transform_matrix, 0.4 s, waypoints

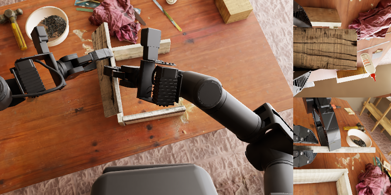R 423 121 202, 41 66 -63, 21 -74 -64, 14. L 471 145 184, 49 -64 -58, 6 -64 76, 87. Camera 150 -1 868, 27 2 -96, 0 -100 -2
right matrix: 0.889 0.212 0.407 0.423 -0.125 -0.741 0.660 0.121 0.441 -0.638 -0.631 0.202; gripper: 0.014
left matrix: 0.867 0.063 0.495 0.471 0.414 -0.643 -0.644 0.145 0.278 0.763 -0.584 0.184; gripper: 0.087

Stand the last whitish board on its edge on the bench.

right matrix: 0.888 0.212 0.407 0.423 -0.126 -0.740 0.660 0.122 0.441 -0.638 -0.631 0.203; gripper: 0.000
left matrix: 0.867 0.063 0.495 0.470 0.414 -0.643 -0.644 0.145 0.278 0.763 -0.584 0.184; gripper: 0.108
